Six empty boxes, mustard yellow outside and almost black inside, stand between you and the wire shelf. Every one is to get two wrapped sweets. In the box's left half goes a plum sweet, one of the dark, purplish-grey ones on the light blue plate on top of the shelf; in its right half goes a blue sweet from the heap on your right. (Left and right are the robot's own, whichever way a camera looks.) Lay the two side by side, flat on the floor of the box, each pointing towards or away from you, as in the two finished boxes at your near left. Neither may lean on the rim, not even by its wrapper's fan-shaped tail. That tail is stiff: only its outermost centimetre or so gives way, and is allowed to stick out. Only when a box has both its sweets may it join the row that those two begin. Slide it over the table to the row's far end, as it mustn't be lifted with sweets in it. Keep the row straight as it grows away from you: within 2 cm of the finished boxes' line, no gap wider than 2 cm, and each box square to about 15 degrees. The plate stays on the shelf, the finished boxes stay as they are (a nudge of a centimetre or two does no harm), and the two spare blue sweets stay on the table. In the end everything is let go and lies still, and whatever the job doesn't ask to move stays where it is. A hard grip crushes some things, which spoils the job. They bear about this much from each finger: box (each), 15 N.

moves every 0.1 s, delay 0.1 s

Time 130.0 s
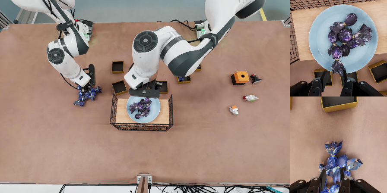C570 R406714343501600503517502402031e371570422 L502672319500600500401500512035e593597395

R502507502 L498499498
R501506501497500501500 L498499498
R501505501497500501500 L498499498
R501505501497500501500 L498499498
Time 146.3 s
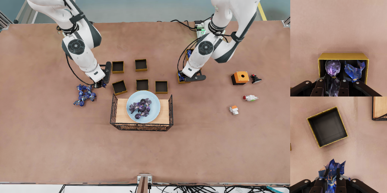C570 R430709346501600497493498400017e377570424 L570730369499599510400499491023e618572416

R542505494502517501490 L529492505500503499500
R544507493502518501490 L535492507499504499500
R539508492502516502490 L535491509499504499500
R541508491502517502490 L538491509498502499500
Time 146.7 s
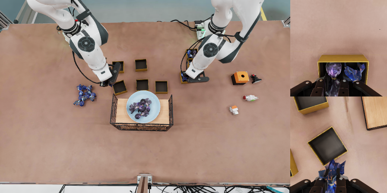C570 R442707347502600497475498403017e380571423 L576731368498599512400499494023e619572417

R543508491502518502490 L539490509
R537508490501516502490 L535490509497500498500
R540508490501517503490 L532491508497500498500
R542508490501518503490 L530492507497500499500
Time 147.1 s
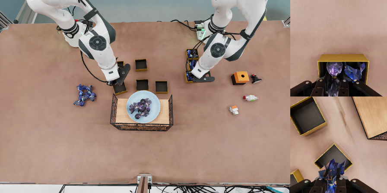C570 R455706348503600498458499409017e384574420 L584730369499599513400499496023e621570419

R537509489501516503490 L526493506497500499500
R540509489501517502490 L524493505497500499500
R542510488501518503490 L521494505496499499500
R537511488501516503490 L518494505496499500500
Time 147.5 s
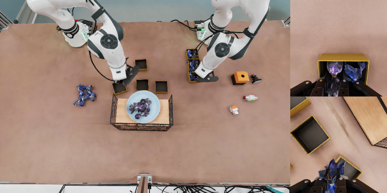C570 R467704348503600498442500418017e389577417 L589730370499599513400500496023e622570421

R541512488501517503490 L515493505496500500500
R543512488500518503490 L513493504496500499500
R537513487500517503490 L511492504496500499500
R537513487500516503490 L510492504496500499500
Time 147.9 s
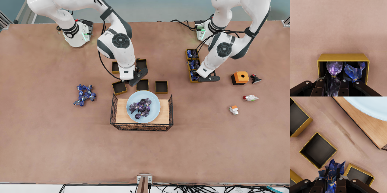C570 R479703349503600498429501430017e395580415 L591731370499599513400499495023e622569421

R536514487500516503490 L510492504496500499500
R537514487500517503490 L509492504496500499500
R540515487500518503490 L509492503497500499500
R543517487499519503490 L507488501
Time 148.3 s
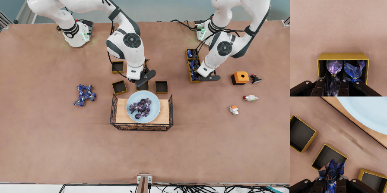C570 R490703349503600498418501443017e401585413 L592730371499599512400499495023e622569423

R547520487499521503490 L503485499
R538520486499517503490 L500487499
R539524486499518503490 L498484500
R539526485499520503490 L497481502
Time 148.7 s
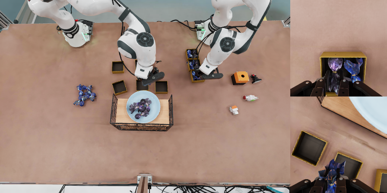C570 R503704349503600498409502460017e408592411 L594727371499600509400499495023e620567429

R532525484499517503490 L497483502
R530528485500516503490 L497482505
R526530486500515503490 L497484508
R523530486500514503490 L496486510
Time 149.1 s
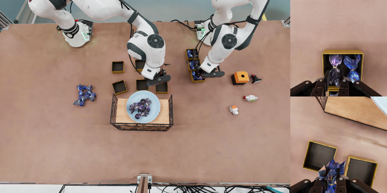C570 R513707349502600497403502475017e415599410 L594722371499600508400499495023e618565435

R520528487500513503490 L495487510
R513524488500509502490 L494490508
R510523488500508502490 L493491508
R506523489500507502490 L492492508
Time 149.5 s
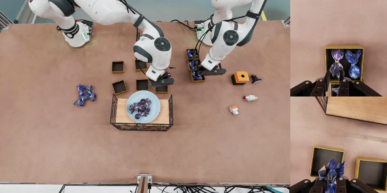C570 R519711348502600497401502486017e420606409 L594719373499600508400500494023e617564441

R504523490500507502490 L492492508
R504523491500507503490 L491492508
R504523492500507503490 L491491507
R505524492500506502490 L491491507
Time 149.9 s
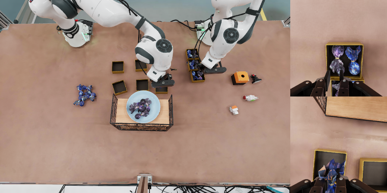C570 R521713348502600496400502491017e422609409 L594718375499600508400500494023e616564445

R504523492500505502490 L492492506
R502521492500504502490 L492494505
R500518491500503502490 L492495504
R499516491500503502490 L492497504
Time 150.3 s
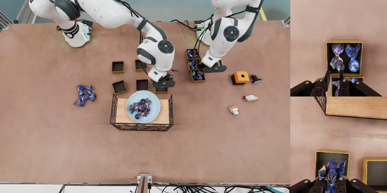C570 R523715348502600496400502495017e423612409 L594716376500600508400500494023e615564448

R498515492501503502490 L491497503
R498516492501502502490 L492497502
R499515493 L494497499
R500511494 L495498497
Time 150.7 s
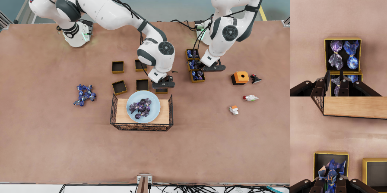C570 R522717347500600496400500496017e424613409 L593716377500600509400500496023e615564449

R501505495 L497498496
R500499497 L498499497
R499495498
R499494500
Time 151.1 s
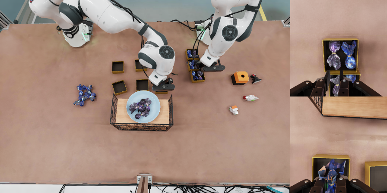C570 R523720346500600497400500497017e425617408 L592715377500600510400500496023e615564449

R498496501 L501502500
R497498502 L500502500
R497499502 L500502501
R497499502 L500502501
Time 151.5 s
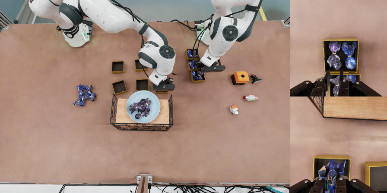C570 R523719345500600497400500497017e425617408 L592715376499600510400500496023e615564449

R497499502 L499502501
R497499502 L499502501
R497499502 L499502501
R497499502 L499502501
R498498502 L499502501
R499498501 L499502501
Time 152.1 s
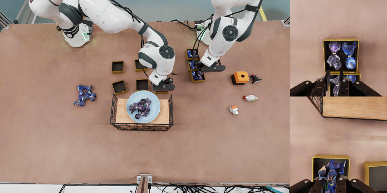C570 R523720346500600497400500497017e424617408 L592715376499600510400500496023e615564449

L499502501
hold
hold
hold
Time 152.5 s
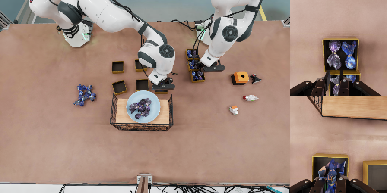C570 R522719346500600497400500496017e424616408 L592715377499599510400500496023e615564448

hold
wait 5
R501508499499503500490
R502515499499506500490
R501520499500505500490
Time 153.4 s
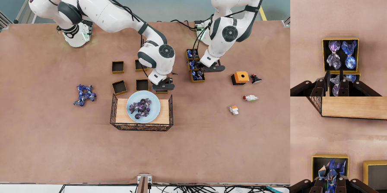C570 R522719346500600497400500498017e424616408 L592716377499599510400500495023e615564448

R501524499500503500490
R500525498
R499525497
R497524496
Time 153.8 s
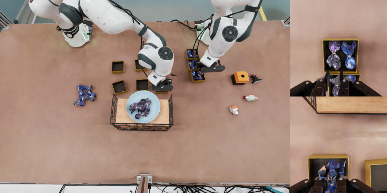C570 R522724347500600497400500501017e425617407 L592715377499600510400500495023e615564448

R495523496
R497517496
R498512496
R500507496
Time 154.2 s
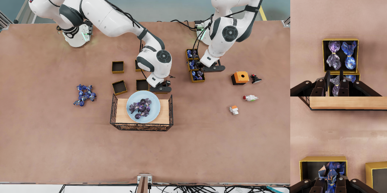C570 R520729347500600498400500501017e425619407 L592715377499600510400500495023e615564448

R501505496
R501505496
R501505496
R501505496
R502504497
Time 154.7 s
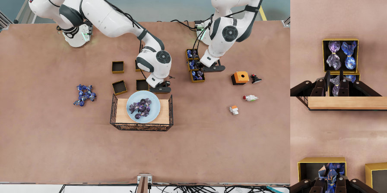C570 R520730346500600497400500502017e425619407 L592715377499600510400500495023e615564448

R503503498499500500514
R504501499499500500508
R503501499499500500508
R503501500
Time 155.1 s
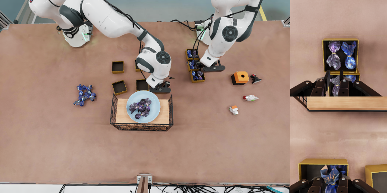C570 R520731346500600497400500502025e425619407 L592715377499600510400500495023e615564448

hold
hold
hold
hold
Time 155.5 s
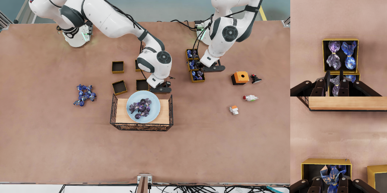C570 R521731346500600496400500502025e425620407 L592715377499600510400500495023e615564448

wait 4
R499494501
R499488501
R499480501
R498473502
R496468510
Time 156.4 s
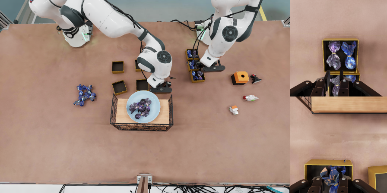C570 R522729345501600495400501502025e425620407 L592715377499600510400500495023e615564448

R495464517
R494465523
R492468527
R490478523502500502500
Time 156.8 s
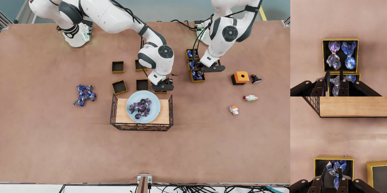C570 R523721346501600494400501502025e425616409 L592715377499600510400500495023e615564448

R488486518503500502500
R487492514503500502500
R488495511503500502500
R489495510
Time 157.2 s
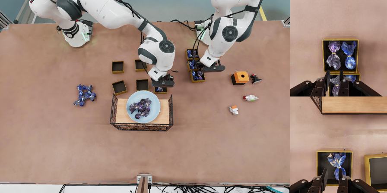C570 R523718349501600494400501502025e424612410 L592715377499600510400500495023e615564448

R490494509
R491494508
R493495507
R496497505
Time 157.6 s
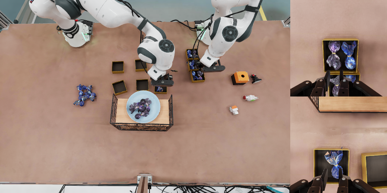C570 R521717350499600495400499502025e424611411 L592715377499600510400500495023e615564448

R498500504
R501502502
R502503501
R503502500
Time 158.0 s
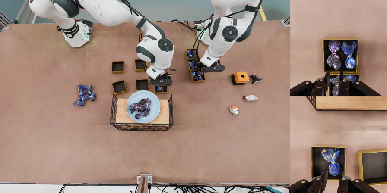C570 R520716351499600496400499502025e422609411 L592715377499600510400500495023e615564448

R504501499
R503501498
R503501498
R503501498
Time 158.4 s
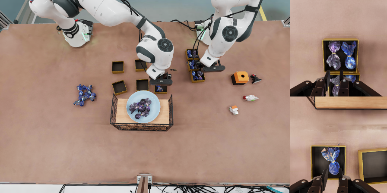C570 R520716352499600497400499502025e422608411 L592715377499600510400500495023e615564448

R503501498
R503501498
R493497498
R483492497500501499500
R469487498500502499500
R456481500500503500500
R448477503500503500500
R444475506500503500500
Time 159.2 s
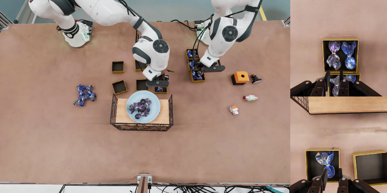C570 R515714349500600497400500505025e419604410 L592715377499600510400500495023e615564448

R442475508500503500500
R441477509501503501500
R453483509
R454485508500501500500 L494499499500498500500
